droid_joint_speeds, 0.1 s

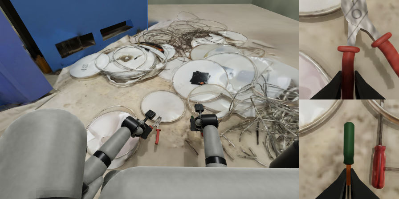R joints 17 -6 3 -108 -26 61 -18, 513 -202 79, 51 0 -86, 1 -100 1, 6. L joints 4 24 -27 -104 -2 53 -18, 479 82 69, 38 -31 -87, -64 -77 -1, 17. Torso joints 14. Base. Camera 64 60 748, 70 1 -71, 1 -100 0

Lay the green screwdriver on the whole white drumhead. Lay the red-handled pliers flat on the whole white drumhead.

[0.23, 0.31, -0.22, -0.47, 0.00, 0.19, -0.17, 1.00, -0.13, -0.40, 0.13, 0.31, 0.01, 0.15, 0.11, 1.00, 0.000, 0.000, 0.000, 0.00]
